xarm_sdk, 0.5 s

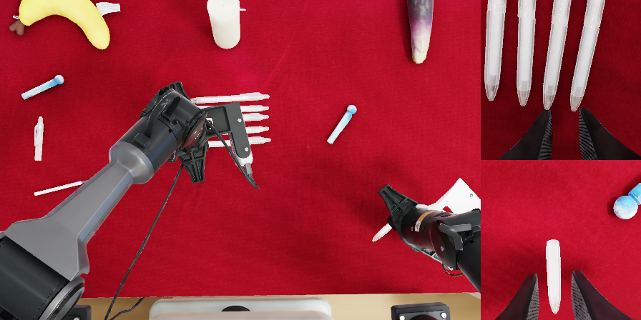R 183 -286 47, -1 0 -100, -76 -65 1, 21. L 337 77 49, -2 2 -100, -98 -22 1, 17. Camera 257 -10 853, 5 0 -100, -2 -100 -1
right.set_servo_cartesian([182.9, -285.5, 47.3, 179.5, 0.2, -49.2])
right.set_gripper_position(182)
left.set_servo_cartesian([336.9, 77.4, 48.9, 179.4, 1.0, -77.2])
left.set_gripper_position(144)

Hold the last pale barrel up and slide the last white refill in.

right.set_servo_cartesian([183.0, -285.5, 47.5, 179.5, 0.2, -49.2])
right.set_gripper_position(186)
left.set_servo_cartesian([336.0, 87.6, 59.6, 179.2, 0.6, -73.1])
left.set_gripper_position(142)
